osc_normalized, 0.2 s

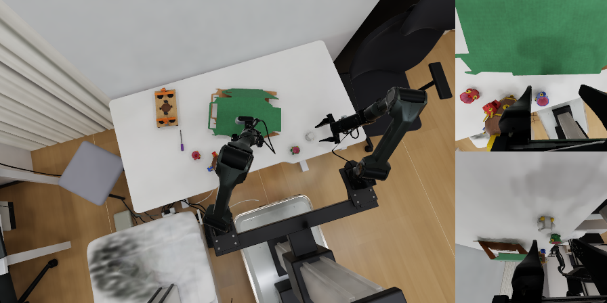R 232 -279 76, 8 60 -79, -100 8 -4, 65. L 291 84 104, 10 -3 -99, -34 -94 0, 87. Camera 42 257 1255, 20 -6 -98, -29 -96 0

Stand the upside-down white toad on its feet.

[0.005, -0.004, -0.040, -0.002, 0.022, -0.032, -0.28, 0.000, 0.000, 0.000, 0.000, 0.000, 0.000, -0.72]
